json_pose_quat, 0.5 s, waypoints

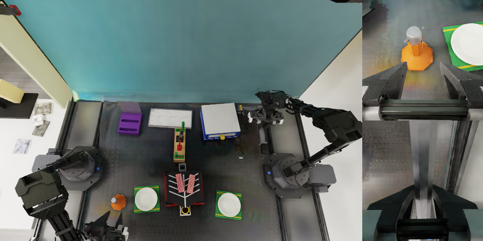R 223 -377 52, -26 1 -97, -2 -100 0, 19. L -196 270 80, 82 -7 -56, -6 -100 3, 46. Camera -232 8 1034, 44 1 -90, 4 -100 1
{"right": {"position": [0.223, -0.377, 0.052], "rotation": [0.003, -0.992, 0.009, 0.129], "gripper": 0.019}, "left": {"position": [-0.196, 0.270, 0.080], "rotation": [0.028, 0.884, -0.019, 0.466], "gripper": 0.046}}

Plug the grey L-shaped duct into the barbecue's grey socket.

{"right": {"rotation": [0.003, -0.991, 0.009, 0.130], "gripper": 0.000}, "left": {"position": [-0.173, 0.284, 0.053], "rotation": [0.025, 0.837, -0.044, 0.544]}}
